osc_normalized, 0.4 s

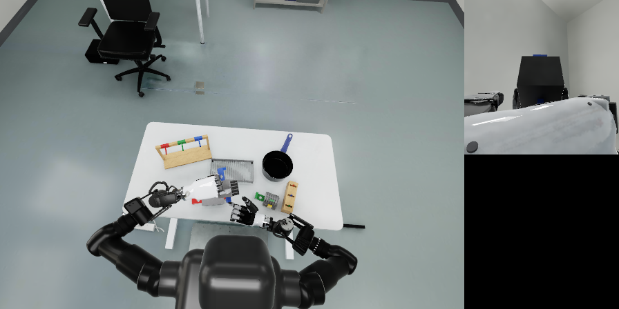R 299 2 224, 67 49 56, 4 73 -69, 82, tips -50 85 194, -51 196 179, -63 128 153, -84 130 144, -104 131 134. L 325 45 275, 11 -67 -73, -3 -74 68, 69, tips 39 107 194, 39 197 189, 56 130 159, 76 134 150, 96 137 141. Camera 67 10 1147, 43 2 -90, 7 -100 2

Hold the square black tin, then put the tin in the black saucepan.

[0.105, 0.082, 0.090, 0.023, 0.002, 0.006, -0.64, 0.000, 0.000, 0.000, 0.000, 0.000, 0.000, 0.000, 0.000, 0.000, 0.000, 0.000, 0.000, 0.000, 0.000, 0.000, -0.002, -0.001, 0.000, 0.000, 0.000, 0.000, 0.45, 0.000, 0.000, 0.000, 0.000, 0.000, 0.000, 0.000, 0.000, 0.000, 0.000, 0.000, 0.000, 0.000, 0.000, 0.000]
